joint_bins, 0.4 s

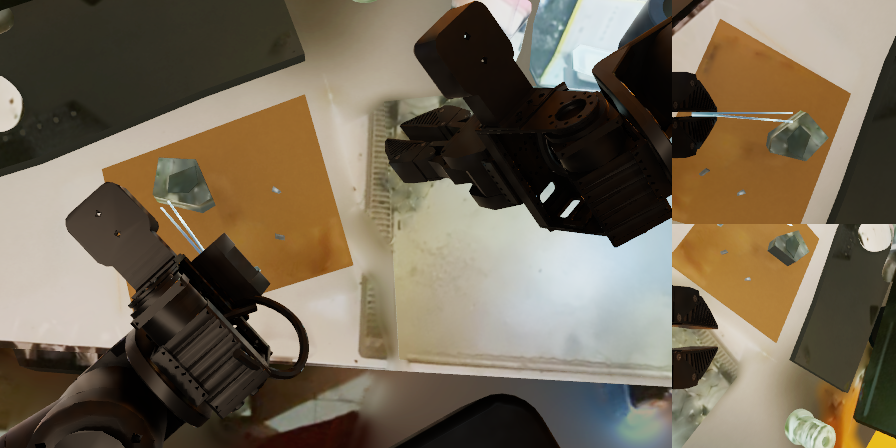R joints -39 -72 54 -139 -109 35 -56, 396 -169 103, 54 20 -82, 35 -94 0, 17. L joints -56 43 -86 -128 124 -11 85, 382 44 39, 34 -6 -94, 24 -96 15, 4. Camera 174 23 750, 27 -14 -95, -46 -89 0

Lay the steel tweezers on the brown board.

128 128 128 128 128 128 128 38 110 112 110 140 142 109 144 0
